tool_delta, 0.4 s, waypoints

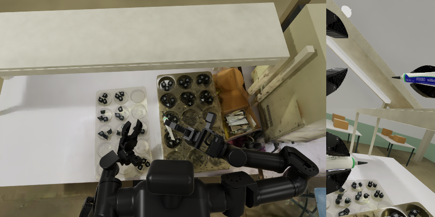R 26 986 299, -78 35 52, 46 88 10, 25. L -151 1072 326, 30 -71 63, 72 61 34, 55. Camera 1406, 0 94 35, 100 0 0

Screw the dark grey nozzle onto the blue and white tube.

R525649447464520470475 L500500500500500500501
